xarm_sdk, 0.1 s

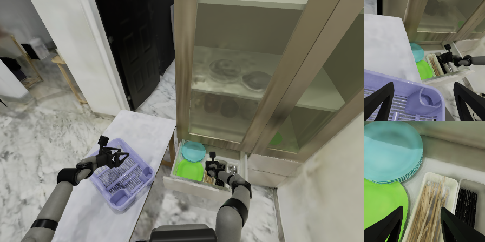R 549 -244 -193, 69 -2 -72, -3 -100 -1, 44. L 385 279 267, 60 -67 -44, -57 -74 35, 71. Camera -59 7 986, 67 -3 -74, -4 -100 0
right.set_servo_cartesian([548.6, -243.6, -193.5, -179.1, -43.9, -2.5])
right.set_gripper_position(419)
left.set_servo_cartesian([385.3, 279.0, 267.0, 141.5, -55.5, -4.2])
left.set_gripper_position(672)

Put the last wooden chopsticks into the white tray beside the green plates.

finish()
